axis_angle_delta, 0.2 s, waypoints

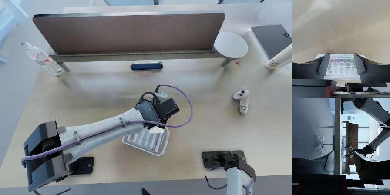R -125 29 13, 68 73 0, -1 1 100, 68. L 203 -23 32, 36 -12 -92, -36 -93 -2, 86. Camera 89 11 625, 36 -2 -93, -4 -100 0

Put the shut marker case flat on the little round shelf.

right position: 0.0 -0.1 0.0; rotation: 0.15 0.18 0.97 0.3; gripper: 6.9
left position: -7.0 1.3 0.0; rotation: 0.11 0.53 -0.84 8.5; gripper: 8.7
